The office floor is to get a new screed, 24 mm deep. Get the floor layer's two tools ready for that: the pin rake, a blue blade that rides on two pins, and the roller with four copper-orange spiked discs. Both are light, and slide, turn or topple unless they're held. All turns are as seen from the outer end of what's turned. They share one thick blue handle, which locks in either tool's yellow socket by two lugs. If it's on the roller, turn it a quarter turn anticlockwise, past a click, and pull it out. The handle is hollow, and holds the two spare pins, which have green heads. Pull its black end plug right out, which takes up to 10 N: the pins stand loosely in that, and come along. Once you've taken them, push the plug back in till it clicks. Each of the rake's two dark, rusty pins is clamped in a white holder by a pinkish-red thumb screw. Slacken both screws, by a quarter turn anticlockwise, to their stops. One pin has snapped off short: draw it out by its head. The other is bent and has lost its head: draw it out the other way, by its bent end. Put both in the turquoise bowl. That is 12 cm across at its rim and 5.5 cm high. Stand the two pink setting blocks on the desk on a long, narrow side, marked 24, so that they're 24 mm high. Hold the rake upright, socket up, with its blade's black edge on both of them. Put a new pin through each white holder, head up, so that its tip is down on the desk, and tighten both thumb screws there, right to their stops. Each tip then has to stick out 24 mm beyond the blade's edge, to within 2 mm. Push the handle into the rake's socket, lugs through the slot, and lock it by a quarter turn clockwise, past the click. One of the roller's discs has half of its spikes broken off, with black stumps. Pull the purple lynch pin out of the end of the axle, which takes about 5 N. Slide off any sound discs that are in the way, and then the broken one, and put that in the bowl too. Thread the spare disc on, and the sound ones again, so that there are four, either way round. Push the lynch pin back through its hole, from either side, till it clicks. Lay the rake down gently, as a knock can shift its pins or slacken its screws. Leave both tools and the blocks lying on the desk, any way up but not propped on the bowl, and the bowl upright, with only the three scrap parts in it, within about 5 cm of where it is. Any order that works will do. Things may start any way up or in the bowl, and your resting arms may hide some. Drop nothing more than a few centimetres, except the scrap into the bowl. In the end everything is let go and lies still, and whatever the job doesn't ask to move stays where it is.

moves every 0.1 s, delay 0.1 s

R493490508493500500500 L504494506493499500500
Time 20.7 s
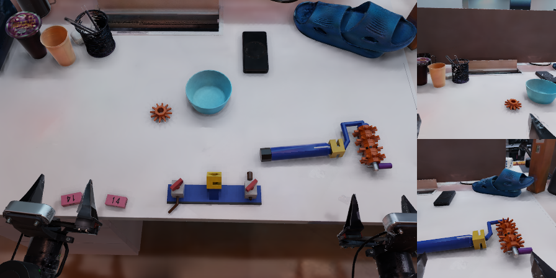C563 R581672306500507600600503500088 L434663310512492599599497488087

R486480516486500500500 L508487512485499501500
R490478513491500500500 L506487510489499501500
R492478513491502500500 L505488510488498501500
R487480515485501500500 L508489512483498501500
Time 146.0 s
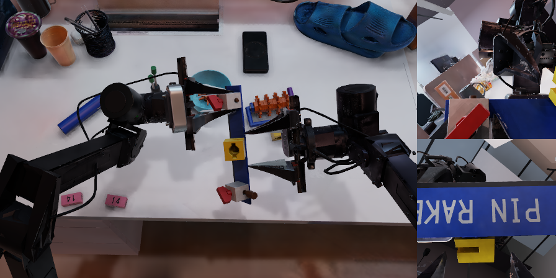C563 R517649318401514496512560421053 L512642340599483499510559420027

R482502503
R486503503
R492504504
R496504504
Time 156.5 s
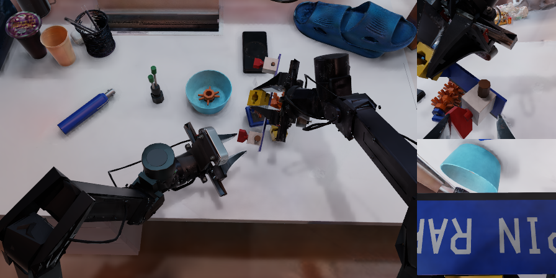C563 R524675362425553541479540411034 L517681338587510549546522414034

R502511507498505498490 L503504502
R501509507499505498490 L503503502502499501500
R501509506499505498490 L503504502
R501508507499505498490 L503504501502499501500
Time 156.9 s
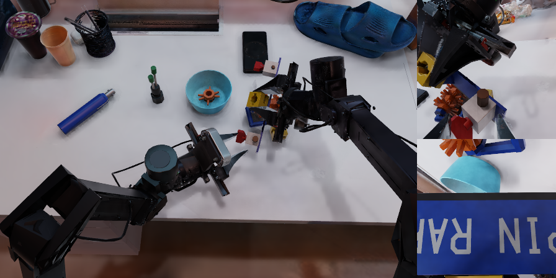C563 R524678364427554542476538410034 L518681339586509551547524415034

R502508506499505498490 L502504501
R503506504499504498490 L502502500
R502503503500503498490 L501502500
R502502503 L501502499
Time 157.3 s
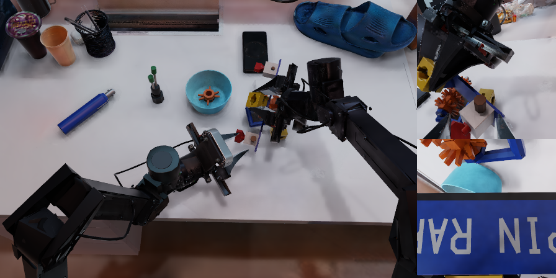C563 R524680364429555543474536410034 L518682339585509551548525416034

R502502503 L501502499
R502502503
R502502503
R502501502
hold
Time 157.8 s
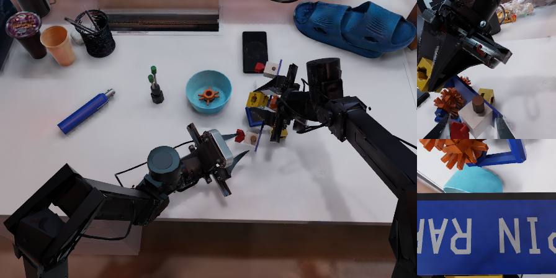C563 R524680365430556544473537411034 L519682339585509551548526416034

hold
hold
hold
L502500501497498506500
L504501502493496512500
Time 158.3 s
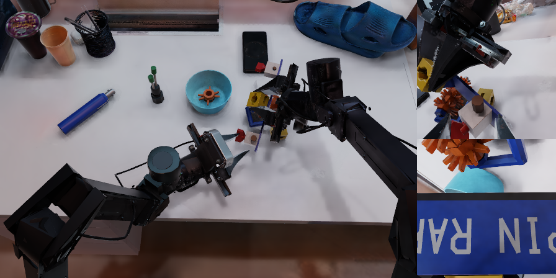C563 R524680365430556544473537411034 L519683339585512552548526416034

L505500503490495516500
L503502503489495518500
L502506502488495519496
L502507502488495519500
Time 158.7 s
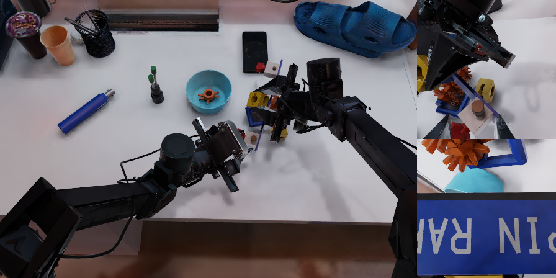C563 R524680365430556544473537411034 L521682341577534554548526416034

L502506501489495518495
L501506501489495518500
L504507504490495516500
L507511507491496515500
